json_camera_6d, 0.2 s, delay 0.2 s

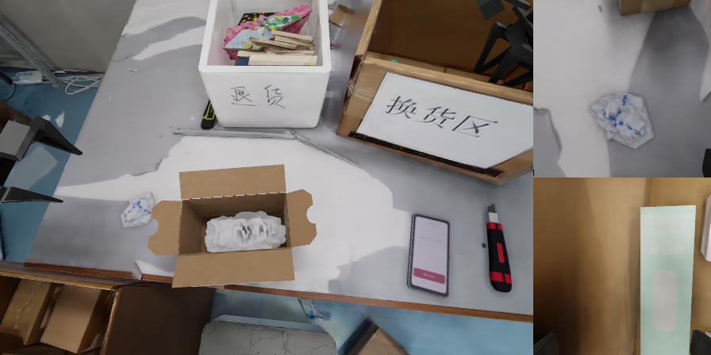R 390 -178 458, -26 53 81, 31 -75 59, 70. L -349 -5 447, 55 37 75, -12 92 -37, 88. Camera 615, -5 -38 -92
{"right": {"position": [0.390, -0.178, 0.458], "rotation": [-0.916, -0.401, -0.029, 0.308, -0.746, 0.590], "gripper": 0.070}, "left": {"position": [-0.349, -0.005, 0.447], "rotation": [0.825, -0.116, -0.554, -0.118, 0.922, -0.369], "gripper": 0.088}}

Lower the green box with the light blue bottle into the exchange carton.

{"right": {"position": [0.400, -0.228, 0.364], "rotation": [-0.913, -0.406, -0.034, 0.326, -0.777, 0.538], "gripper": 0.090}, "left": {"position": [-0.349, -0.005, 0.447], "rotation": [0.825, -0.116, -0.553, -0.118, 0.922, -0.369], "gripper": 0.090}}
